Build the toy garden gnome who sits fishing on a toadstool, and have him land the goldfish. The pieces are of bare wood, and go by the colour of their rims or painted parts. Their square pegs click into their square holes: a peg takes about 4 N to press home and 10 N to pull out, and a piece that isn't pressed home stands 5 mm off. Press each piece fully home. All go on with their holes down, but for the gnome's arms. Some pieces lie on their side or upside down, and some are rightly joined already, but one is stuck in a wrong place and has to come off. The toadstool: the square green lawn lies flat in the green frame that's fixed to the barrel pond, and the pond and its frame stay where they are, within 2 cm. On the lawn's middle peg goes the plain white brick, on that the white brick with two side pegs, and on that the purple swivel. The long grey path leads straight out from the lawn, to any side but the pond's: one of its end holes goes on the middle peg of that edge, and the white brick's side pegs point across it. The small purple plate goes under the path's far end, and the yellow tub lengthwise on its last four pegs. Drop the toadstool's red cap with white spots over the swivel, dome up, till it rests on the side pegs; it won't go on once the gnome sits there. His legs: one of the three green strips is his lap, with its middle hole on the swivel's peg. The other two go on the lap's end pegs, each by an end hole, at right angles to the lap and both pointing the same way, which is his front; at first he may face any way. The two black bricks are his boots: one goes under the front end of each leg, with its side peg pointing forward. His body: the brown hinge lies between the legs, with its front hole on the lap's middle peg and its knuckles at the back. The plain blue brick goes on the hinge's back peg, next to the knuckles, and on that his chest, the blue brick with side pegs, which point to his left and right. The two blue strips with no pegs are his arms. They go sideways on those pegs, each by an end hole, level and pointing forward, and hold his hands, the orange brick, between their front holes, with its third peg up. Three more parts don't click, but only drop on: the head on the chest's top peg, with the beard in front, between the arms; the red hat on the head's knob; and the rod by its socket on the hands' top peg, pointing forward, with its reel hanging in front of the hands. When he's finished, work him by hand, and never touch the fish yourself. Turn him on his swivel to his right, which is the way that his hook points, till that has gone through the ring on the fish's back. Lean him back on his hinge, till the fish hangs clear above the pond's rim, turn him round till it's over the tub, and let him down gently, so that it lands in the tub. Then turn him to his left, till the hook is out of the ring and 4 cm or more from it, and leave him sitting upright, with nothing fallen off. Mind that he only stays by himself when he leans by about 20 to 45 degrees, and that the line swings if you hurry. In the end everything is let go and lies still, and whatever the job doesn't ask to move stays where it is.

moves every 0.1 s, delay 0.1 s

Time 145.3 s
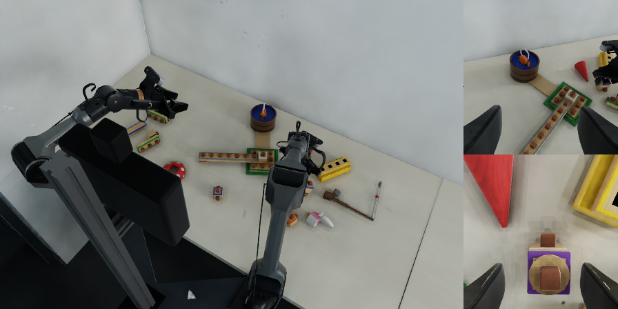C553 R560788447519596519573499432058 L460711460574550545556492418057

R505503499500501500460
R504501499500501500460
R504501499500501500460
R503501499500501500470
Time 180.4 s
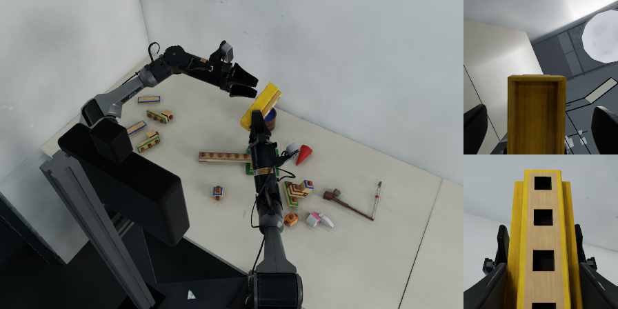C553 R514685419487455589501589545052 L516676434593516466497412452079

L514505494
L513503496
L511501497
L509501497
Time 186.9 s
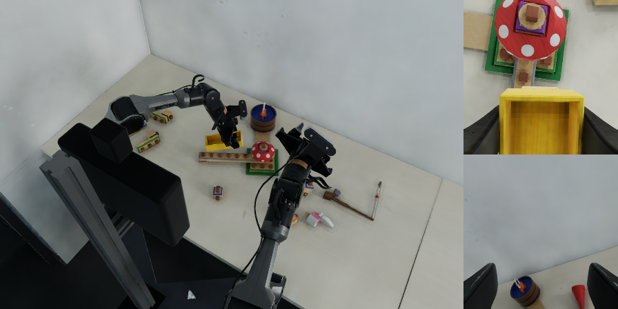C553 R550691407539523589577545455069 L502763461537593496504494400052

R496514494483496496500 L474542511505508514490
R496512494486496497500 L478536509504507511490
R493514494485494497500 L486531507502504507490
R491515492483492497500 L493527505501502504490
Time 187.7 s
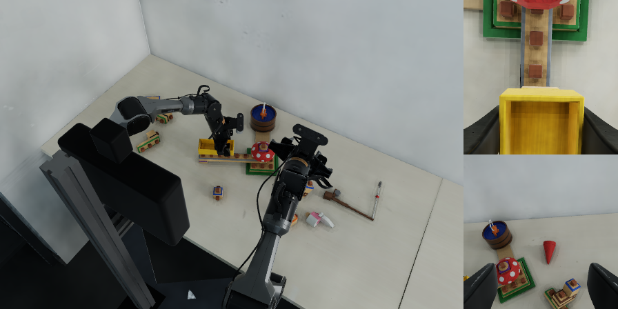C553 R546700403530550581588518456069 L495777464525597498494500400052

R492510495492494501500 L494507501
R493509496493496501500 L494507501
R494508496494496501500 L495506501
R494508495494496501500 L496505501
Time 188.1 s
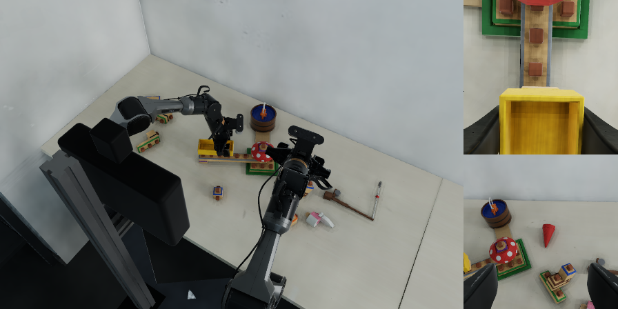C553 R544703401526557578591513461069 L494778464524597498494500400052

R494508495493496501500 L498502500
R495506496495497502500 L499501500
R497504498497499502500
R498502499
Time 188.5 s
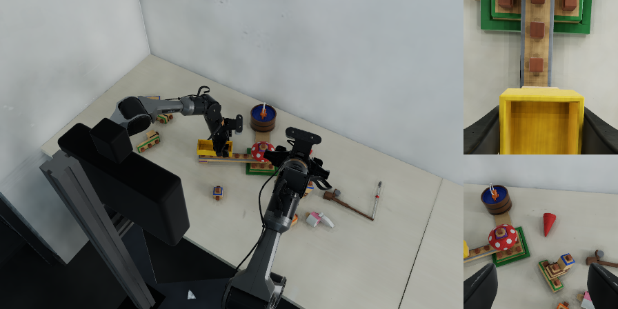C553 R543705400523561576593509464069 L494779464523597498494499400052

R498501499
R498501499
hold
hold
hold
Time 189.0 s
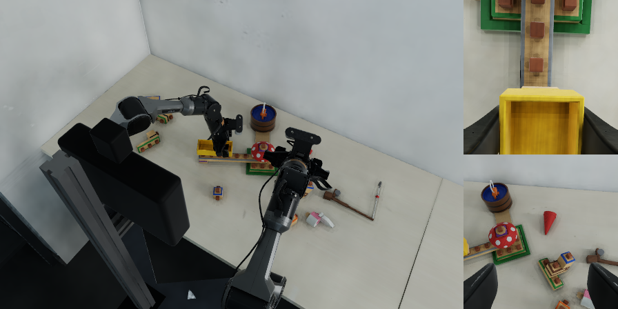C553 R542705400523562575593509464069 L494779464523597498494499400052

hold
hold
hold
L500501501500500499490
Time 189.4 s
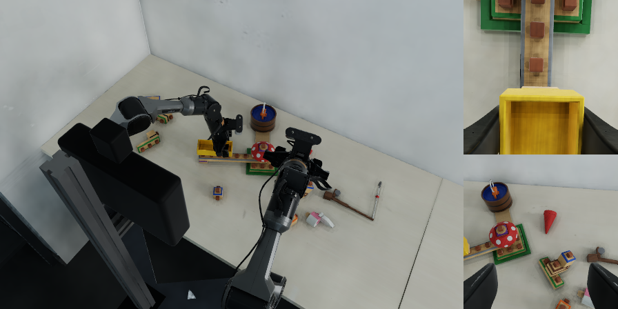C553 R542705400522562575593510464069 L494779464523597498494499400052

L499503503500500497490
L500503503
L501502502
L503499500
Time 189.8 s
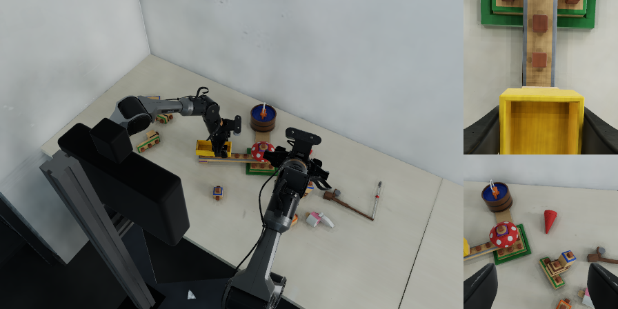C553 R542705400522562575593510464069 L492781465523597498493500400052

L503498499
L503497499
L503497499
L502498499
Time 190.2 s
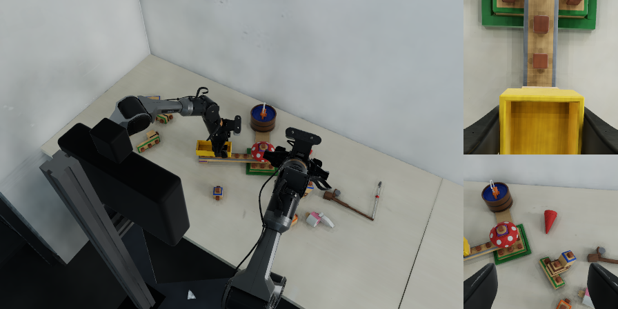C553 R542705400522562575593510464069 L493781465524597498493500400052

L502498499
L501498500
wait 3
L501498500
L501498499501500499490
L501499499
L500500500
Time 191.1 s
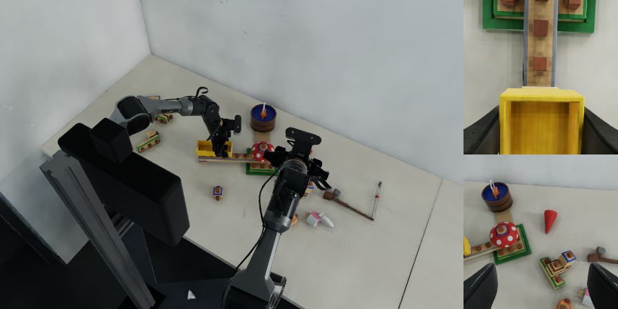C553 R542705400522562575593510464069 L493780465525597498494500400052

L500503500
L499505500
L500506500
L500507500
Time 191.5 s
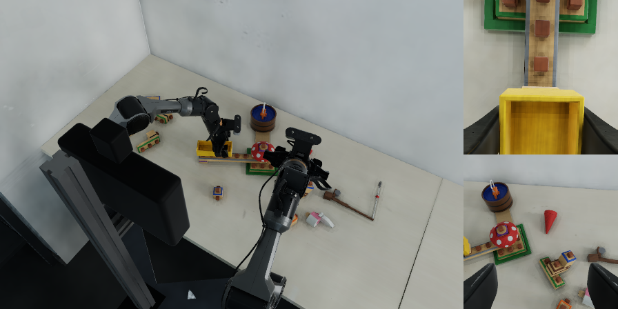C553 R542705400522562575593510464069 L493781465526597499494501400052

L500507500
L500508499
L499508499
L499507499
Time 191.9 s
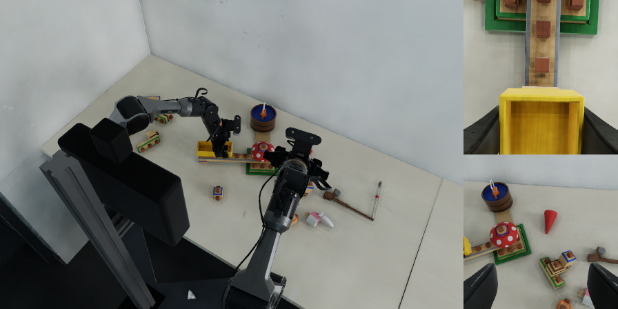C553 R542705400522562575593510464069 L493781466527596500494501400052

L499506499
L499506499
L499506499
L499506499
L499505499
L499505499
L500504499
L500504500
L499504500
L499503499
L499502500
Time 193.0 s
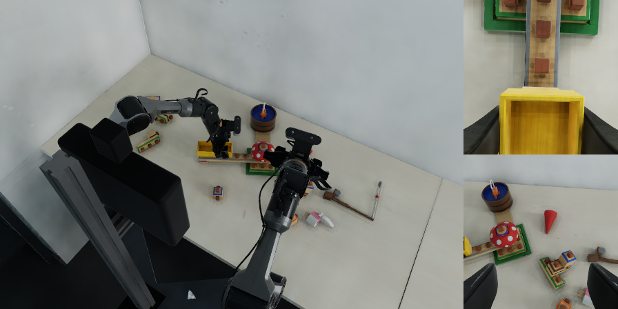C553 R542705400522562575593510464069 L494782466527596499495501400052

L499502500
L499502500
L499502500
L499502500
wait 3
L501500499
L501498499
L502498498
L502498497
L502499497
L501499499
L501496499
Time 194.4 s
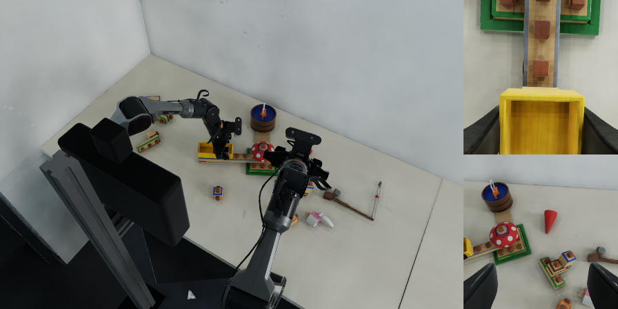C553 R542705400522562575593510464069 L494783465526596499495500400052

L501497499
L501497499
L501497499
L501497499
L501497499
L501497499
L501497499
L501497499
L501497499
L501497499
L501497499
L501497499
L501497499
L501497499
L500501499
L499505500499500501490
L497510498499500502490
L495515497498500503490
L494518496497500504490
L492521495497500505490
L492520496498500503490
L493518496500500500490
L493519496497500505490
L493519496494500510490
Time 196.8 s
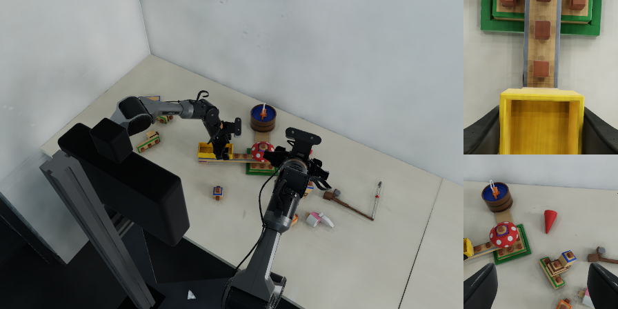C553 R542705400522562575593510464069 L494784465527596500495501400052

L492519496496500510490
L492518496501500506490
L492517496498500503490
L492517496493500500490
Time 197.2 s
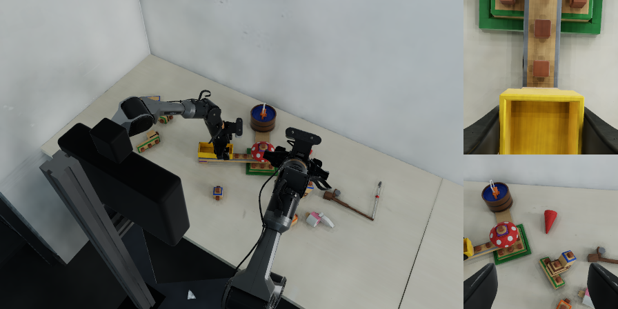C553 R542705400522562575593510464069 L494784465524597499495501400052

L492517496495500502490
L492518495498500504490
L497508498501500502490
L501499500502500499490
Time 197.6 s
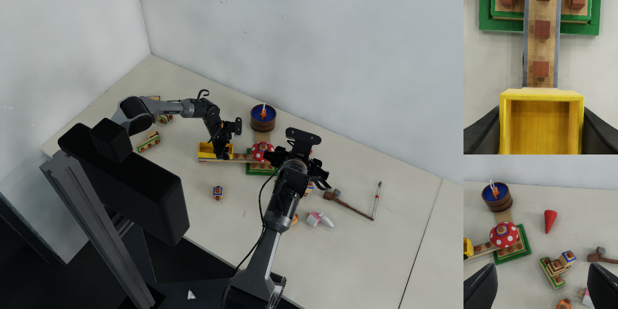C553 R542705400522562575593510464069 L494784465526597498494499400052

hold
hold
L500502500
L500502500
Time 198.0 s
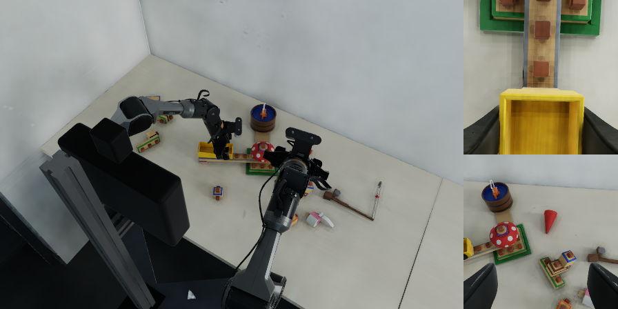C553 R542705400522562575593510464069 L494784465526597499495500400052

L500502500
L500502500
L500502500
L500502500
L500502500
L500502500
L500502500
L500502500
L500502500
L498507499499500501490
L496512498498500503490
L494516496498500504490
L491520495497500506490
L492519495497500505490
L492518496497501505490
L488527493496501508490
L484536491494501510490
L484535491494500510490
L484533491495501510490
L489523494496500506490
L494513497498500503490
L497506499499500501490
L501499501500500499490
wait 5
L500501500500500500519
L500502500500500500519
L500502500500500500516
L501496502
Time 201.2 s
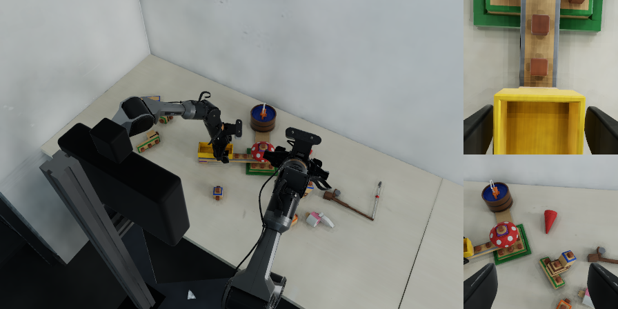C553 R542705400522562575593510464069 L494786465524597497494499400068

L502491503
L502492503
L502492502
R504510508496504505500 L498482503
